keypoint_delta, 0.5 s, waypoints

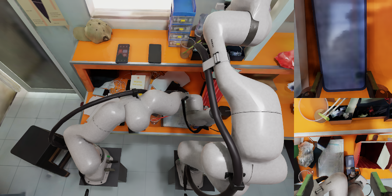R 312 556 591, 2 94 34, 100 0 -4, 91. L 364 1148 403, 1 99 15, 100 0 -2, 71. Camera 1156, -1 87 48, 100 1 0

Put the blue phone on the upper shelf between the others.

R500500500 L455388499478500505520499501
